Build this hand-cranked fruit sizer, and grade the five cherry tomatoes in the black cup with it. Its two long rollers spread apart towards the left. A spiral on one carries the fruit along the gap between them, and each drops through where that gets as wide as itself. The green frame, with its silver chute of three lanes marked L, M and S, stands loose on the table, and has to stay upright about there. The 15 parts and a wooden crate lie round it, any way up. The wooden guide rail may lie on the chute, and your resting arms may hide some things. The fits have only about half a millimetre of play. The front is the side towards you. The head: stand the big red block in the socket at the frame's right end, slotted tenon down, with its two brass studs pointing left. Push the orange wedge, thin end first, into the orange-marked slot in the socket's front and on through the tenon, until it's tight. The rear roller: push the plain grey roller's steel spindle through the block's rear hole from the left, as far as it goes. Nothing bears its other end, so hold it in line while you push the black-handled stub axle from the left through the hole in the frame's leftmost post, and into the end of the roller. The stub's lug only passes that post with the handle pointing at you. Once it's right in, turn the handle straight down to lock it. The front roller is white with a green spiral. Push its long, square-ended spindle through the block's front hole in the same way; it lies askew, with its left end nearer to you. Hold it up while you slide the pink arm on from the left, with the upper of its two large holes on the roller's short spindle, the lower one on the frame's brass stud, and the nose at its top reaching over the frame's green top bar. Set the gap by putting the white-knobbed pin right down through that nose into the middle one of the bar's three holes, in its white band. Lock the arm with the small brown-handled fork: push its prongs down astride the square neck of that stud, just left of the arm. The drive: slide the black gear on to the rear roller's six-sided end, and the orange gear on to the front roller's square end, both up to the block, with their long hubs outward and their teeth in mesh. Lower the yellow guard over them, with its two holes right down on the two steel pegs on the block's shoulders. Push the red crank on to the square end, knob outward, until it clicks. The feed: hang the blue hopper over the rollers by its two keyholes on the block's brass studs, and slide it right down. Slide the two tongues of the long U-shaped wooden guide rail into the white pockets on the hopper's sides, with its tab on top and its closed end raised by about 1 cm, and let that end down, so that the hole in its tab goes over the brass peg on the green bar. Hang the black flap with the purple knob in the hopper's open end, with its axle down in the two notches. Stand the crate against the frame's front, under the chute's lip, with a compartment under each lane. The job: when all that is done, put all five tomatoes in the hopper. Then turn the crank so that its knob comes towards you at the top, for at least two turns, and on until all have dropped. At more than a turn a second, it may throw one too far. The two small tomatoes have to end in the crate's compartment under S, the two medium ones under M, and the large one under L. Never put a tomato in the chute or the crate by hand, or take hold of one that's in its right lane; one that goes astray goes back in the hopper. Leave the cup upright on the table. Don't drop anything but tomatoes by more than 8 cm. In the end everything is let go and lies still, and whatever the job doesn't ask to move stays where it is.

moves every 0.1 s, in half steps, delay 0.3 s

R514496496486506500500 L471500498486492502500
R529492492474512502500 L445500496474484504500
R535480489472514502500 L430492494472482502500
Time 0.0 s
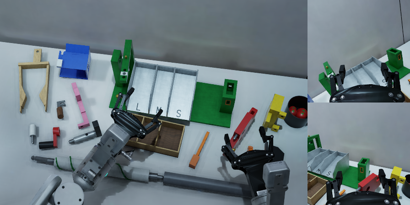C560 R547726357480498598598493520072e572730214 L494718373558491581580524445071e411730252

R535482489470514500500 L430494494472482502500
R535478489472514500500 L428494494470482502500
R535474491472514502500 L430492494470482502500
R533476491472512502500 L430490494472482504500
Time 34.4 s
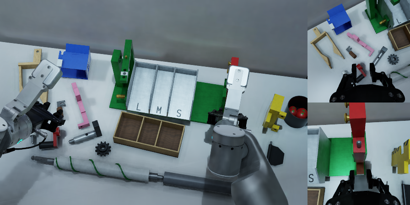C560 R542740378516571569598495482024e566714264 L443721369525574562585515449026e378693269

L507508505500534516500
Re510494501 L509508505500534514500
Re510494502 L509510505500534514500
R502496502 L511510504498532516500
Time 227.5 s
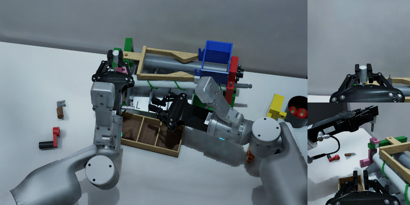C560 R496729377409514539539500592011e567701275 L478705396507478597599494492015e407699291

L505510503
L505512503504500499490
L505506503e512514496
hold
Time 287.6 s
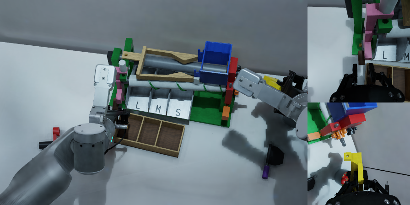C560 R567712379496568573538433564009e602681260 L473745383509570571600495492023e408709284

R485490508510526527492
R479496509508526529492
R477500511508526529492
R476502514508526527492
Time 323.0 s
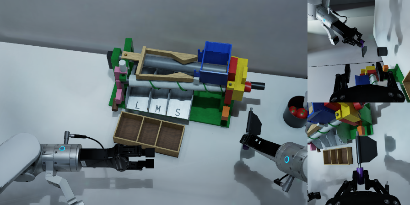C560 R545718351464575556580556477013e607687247 L497718339600499499501600500052e386695278

R432428545510500537490
R434430544510500537490
R436430546509500535490e439540537
R447450550511500535490e430552533
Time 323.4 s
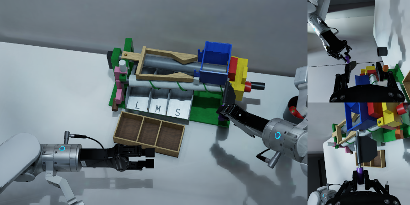C560 R531703360447559561563575482013e600694255 L497718339600499499501600500052e386695278

R455474553510500537490
R484516555507502533490
R500536557506500529490e446542506
R509546545503500522490e448538504
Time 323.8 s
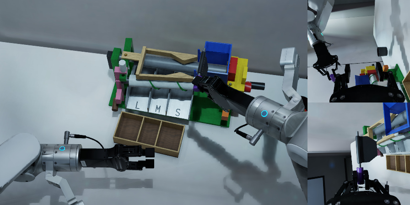C560 R518691370434539564542590489013e589701261 L497718339600499499501600500052e386695278

R506544542503502522490
R510544541503502520490
R511544535503500518490
R512538525502500512490
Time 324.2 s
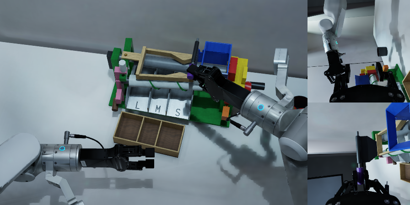C560 R517698381428520566522597494013e579708263 L497718339600499499501600500052e386695278

R510532515
R507526509500500502490e486506502
R505514505e488506502
R507510503
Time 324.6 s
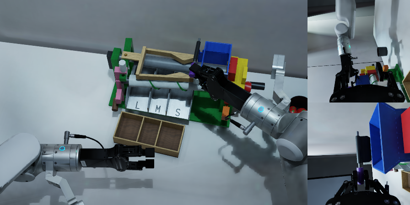C560 R519707386426513566513599495013e575709264 L497718339600499499501600500052e386695278

R508512501
R508514501
R508516501
R508514501
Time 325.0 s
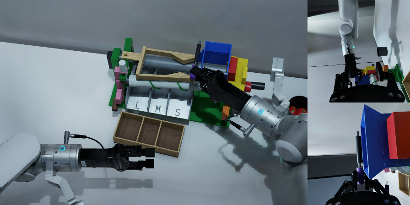C560 R519710387426512566512599495013e574710265 L497718339600499499501600500052e386695278

R508514499
R508508499
R506504501
R504500501
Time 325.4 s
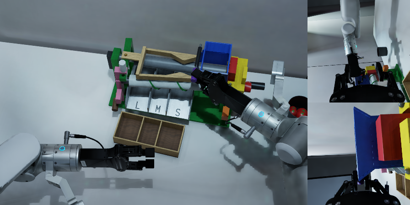C560 R520712387426512566512599495013e574710264 L497718339600499499501600500052e386695278

hold
R504498501
R504498501
hold
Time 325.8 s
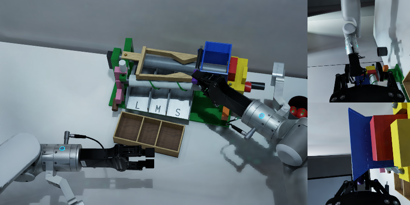C560 R521714387426512566512599495013e574710264 L497718339600499499501600500052e386695278

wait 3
R500504500
R500510500502500502490
R500516500
R500520498498498500490
R498514498
R498506500
R498506500
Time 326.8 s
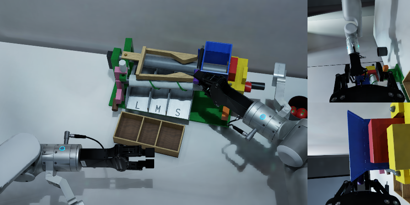C560 R521715387426511566512599497013e574710264 L497718339600499499501600500052e386695278

R498506498
R498504498
R498504500
hold
hold
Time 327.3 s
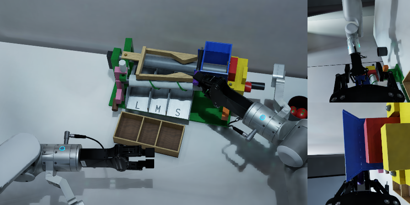C560 R521715387425511565512599496013e574710264 L497718339600499499501600500052e386695278

hold
hold
R500500500
R500502500502498502490
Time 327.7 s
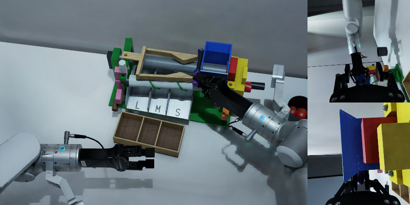C560 R521716387425512566512599496013e574710264 L497718339600499499501600500052e386695278

R502506500
R502506500
hold
hold
hold
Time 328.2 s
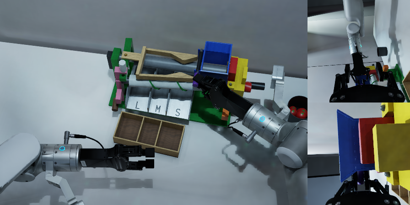C560 R521717387425511565511599497013e574710265 L497718339600499499501600500052e386695278

hold
R500500500500500500514 L499506508488490498463
R500500500500500500509 L496512515477480493463
R520500485502500498507 L495524509471476494473
R538498468501500496500 L497526507471476494491
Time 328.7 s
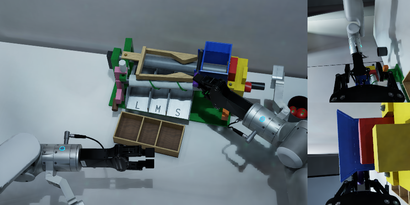C560 R521717387425511565511599497014e574710264 L497717340600498503502600497042e386695277

R541510466504502485479 L497522507471476492500
R530518469507502479479 L497522509471476492500
R519524479510502470489 L497524509471476494500
R512528484511502466500 L497522509471476494500
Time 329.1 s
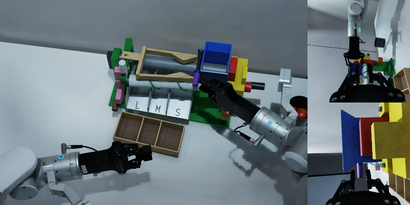C560 R526717383425512565514599498017e577711261 L496720343598495519509598480015e383696274

R508528485511500466500 L497522507471476492500
R508530485511500466500 L497522507473476492500
R508530487511502464500 L497522509473476492500
R506530487511502464500 L496520511471476492500
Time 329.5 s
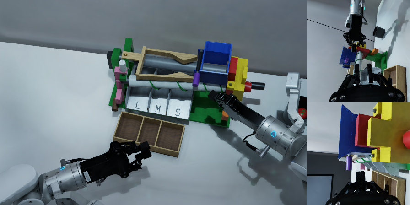C560 R530722379430523568536593505000e582712256 L495724347592496538519591463015e381697270

R506530485511500464500 L496516511471476492500
R506532485511500464500 L495516509473476492500
R506530487511500466500 L498516510473476492500
R506530485511500466500 L499518510472476490500
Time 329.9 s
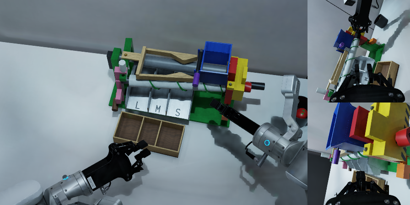C560 R532729377440536571561578512000e586712252 L494728350582502557534579449015e380698267

R508532485511502464500 L499514510472476490500
R506532485511502464500 L498516510473476492500
R504530485511500466500 L498514510473478492500
R506530485509500466500 L499514510472476490500
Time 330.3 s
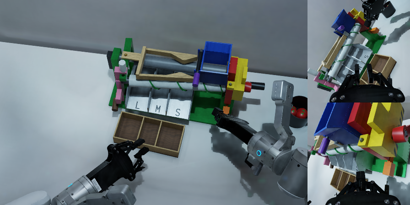C560 R533734375450544575578561517000e589711250 L492732353572509569547567442015e381700266

R506532485509502464500 L498514512472476490500
R506530485511500464500 L499514510472476490500
R504530485511500466500 L498514512473476492500
R506532487511502466500 L500514512473476492500
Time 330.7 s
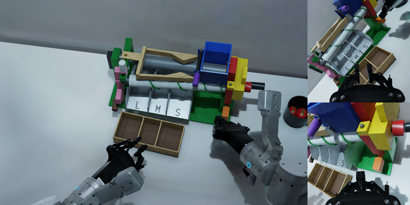C560 R535740373463549579591537519000e591711248 L491736356560520578561552440015e384704266

R503528491510500470500 L498512514474476492500e538538498
R504526497506500475500 L500512512474476490500e542542496
R506516515504500483500 L498516512472474490500
R507506531503500491500 L496516515473474492500
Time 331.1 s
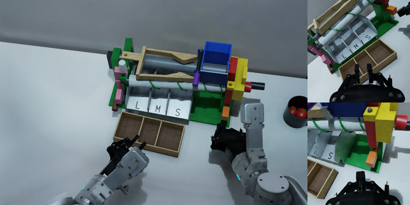C560 R537746371477550583597511520000e591711247 L490739359547534582574536443015e389709267

R506498523 L496516515473474492500
R499496508 L496516515472474490500
R496498501 L496516515472476490500
L496518515472476490500
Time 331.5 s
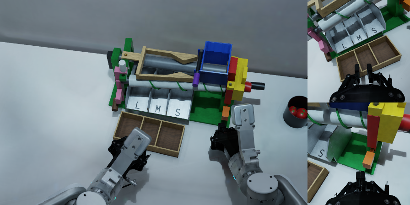C560 R539749374483550585598500520000e590711249 L489743362532550581587519454015e400718267

L496520517473476492500
L499520518474476492500
L501516520485484494500
L503514518493494497500
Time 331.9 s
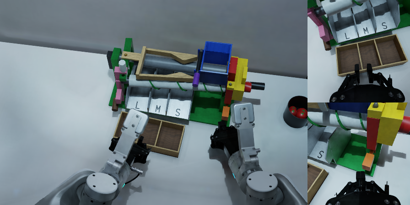C560 R539749374482550585598500520000e590711249 L488747364523562575593507465015e409723268

L502514514496496499500e500490516
L502510514e500490516
L500510512
L501512510498498500500
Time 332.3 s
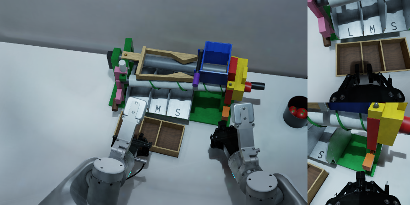C560 R539749374482550585598500520000e590711249 L488750367519569570596501474015e418725270

L503512510496498501500
L503506508
hold
hold
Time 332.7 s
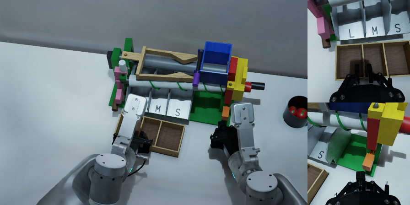C560 R539749374482550585598500520000e590711249 L488752369518570570597500475015e418723272

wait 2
R501500508
R504500514
R504500516
R504500516
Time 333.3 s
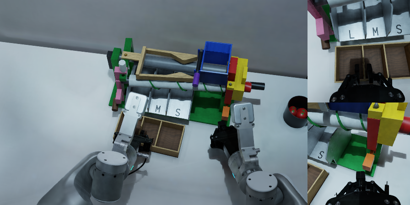C560 R539749375482550585598500520000e589711250 L488753370518570569597500475015e419723273

R504500512
R506502511
R504502514
R506500511
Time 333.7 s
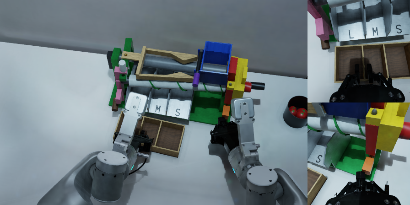C560 R539748378482550585598500521000e588710252 L488753370518570569597500475015e419723273

R509496509
R507496505
R507496505
R507496505
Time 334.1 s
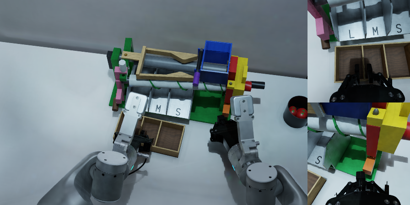C560 R539749379482550584598501521000e588710253 L488753370518570569597500475015e419723273

R507496505
R507496505
R507496505
R507496505
R507496505
R507496505
R507496505
R507496505
R507496505
R507496505 L503510508
R507496503 L504516516
R507496503 L503516518
R507496503 L502512514
R507496505 L501510510
R507496505 L501510510
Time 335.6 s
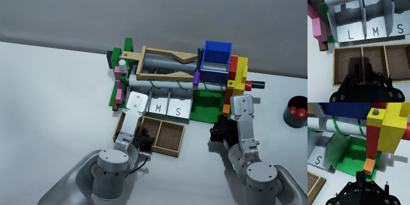C560 R539749379482550584598501521000e588710253 L489755372518570569597500475015e419723274

R507496503 L502510512
R507496503 L502510512
R507496503 L501506510
R507496505 L501502506502498502485
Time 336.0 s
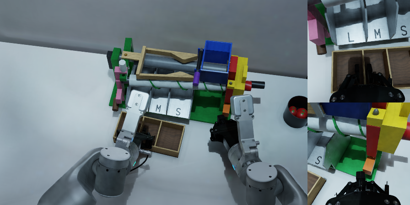C560 R539749379482550584598501521000e588710253 L489757374518570569597500475015e420722275

R507496503 L500500502502498502485
R507496503 L500500500500500500492
R507496503
R507496505
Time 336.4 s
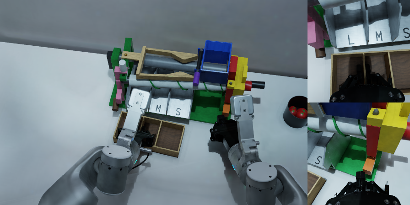C560 R539749379482550584598501521000e588710253 L490758375517570569597500476006e421722276

R507496505
R507496503
R507496503
R507496503
R507496503
R507496503
R507496505
R507496505
R507496503
R507496503
R507496503 L509500505500494500498
R507496503 L518500511500490498498
R507496503 L522500515498492498498
R507496505 L516500516
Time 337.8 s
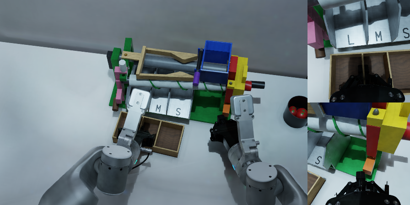C560 R539749379482550584598501521000e588710253 L490758376517570569597500476003e422722276

R507496503 L510500511
R507496503 L508500511
R507496503 L508500513
R507496503 L508500513
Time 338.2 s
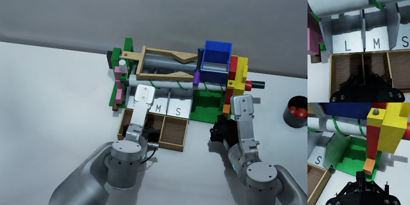C560 R539749379482550584598501521000e588710253 L492758378514571569598500481003e427721278

R507496503 L506502511
R507496505 L506504513
R507496505 L505502507
R507496503 L504502501
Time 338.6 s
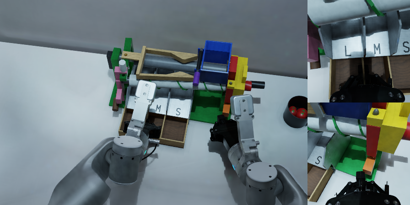C560 R539749379482550584598501521000e588710253 L493758381514571569598500481003e428720279

R507498503 L504502499
R507498503 L504502499
R507498503 L504502499
R507498503 L504502499
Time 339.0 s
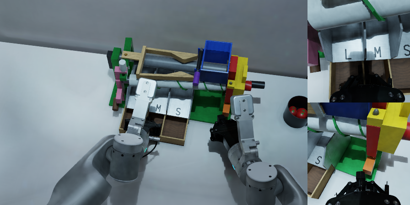C560 R539749379482550585598500521000e588710253 L493758382514571569598500481003e428720280

R507498503 L504502499
R507498503 L504502499
R506498501 L504502499
R504498501 L504502499
R504498501 L504502499
R504498501 L504502499
R504498501 L504502499
L504502499
L504502499
L504502499
L506502497502500498498
L506500497
L504502497
L504502497502500498498
L504502497
L504502497
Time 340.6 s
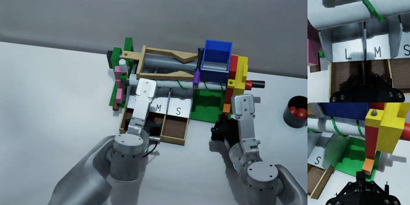C560 R539749379482550585598500521000e588710253 L493758382514570570598500481003e428720280

L504502497
L504502497
hold
hold
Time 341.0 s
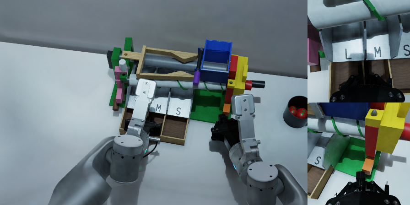C560 R539749379482550585598500521000e589710252 L493758382514569571598499481003e428720279

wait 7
R501496482 L502502500500502500514
R503490463 L502502500500502500509
R508492448500498502500 L493480481500500500507
R512496442500496502500 L487458464
R537500460504500501540 L486446458502506500500
R551504478505500503540 L484446462500514500500
R542512486503500504540 L484458476500510500500
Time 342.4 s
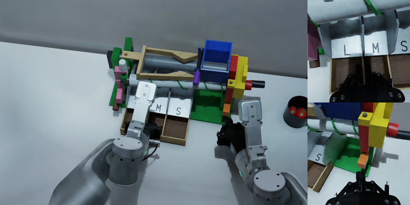C560 R543745374484548586598499519000e592709248 L493756379515570570598499481012e427721278

R546512493505500503540 L484462486502514502500
R550514497505500503530 L485462482500522502500
R558516497504502501518 L482460487502522502500e438468515
R554516498505502503505 L484456488502522500500e432456520
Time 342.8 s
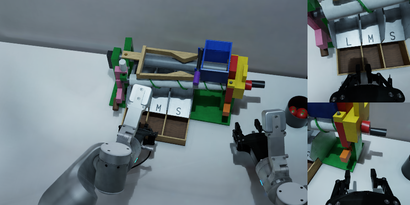C560 R554743371484543589598499518047e599707241 L491748372520571568596499473012e420721276

R559516499505500503500 L482456487502524502500
R559516499504500501500 L482456489503524504500
R561518499504502501500e502504486 L484458486503526504500e438442517
R561520501507502503500e498508486 L484456484502526502500e430430518
